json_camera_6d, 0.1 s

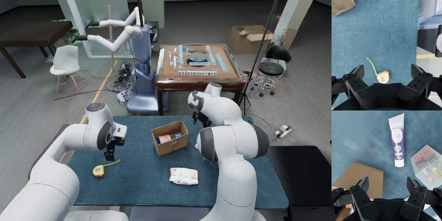R 229 109 1128, -16 78 61, 65 55 -52, 69. L -262 213 849, 0 70 72, -4 72 -70, 85. Camera 1072, -3 -70 -71
{"right": {"position": [0.229, 0.109, 1.128], "rotation": [0.740, -0.314, 0.594, 0.653, 0.548, -0.523], "gripper": 0.069}, "left": {"position": [-0.262, 0.213, 0.849], "rotation": [0.999, 0.030, -0.030, -0.043, 0.716, -0.696], "gripper": 0.085}}

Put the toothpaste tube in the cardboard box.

{"right": {"position": [0.272, 0.158, 1.178], "rotation": [0.657, -0.515, 0.551, 0.754, 0.452, -0.476], "gripper": 0.069}, "left": {"position": [-0.262, 0.213, 0.849], "rotation": [0.999, 0.031, -0.030, -0.043, 0.716, -0.696], "gripper": 0.085}}
